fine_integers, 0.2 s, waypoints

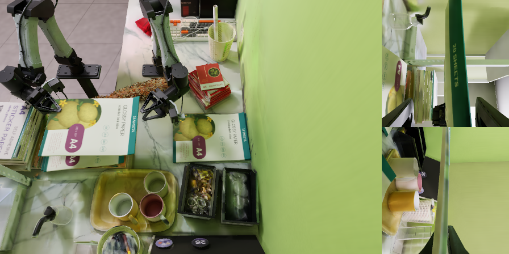R 358 -125 227, 47 88 -1, 2 0 100, 6. L 372 185 219, 67 -74 0, 2 1 100, 54. Camera 828 345 1014, -45 0 -89, 0 100 0
35842,-12472,22677,5056,19657,19513,582,37202,18549,21875,14871,5911,5562,5430

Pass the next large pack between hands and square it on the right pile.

35862,-12443,22653,5056,19657,19513,0,39244,16155,21833,14814,5897,5186,4580
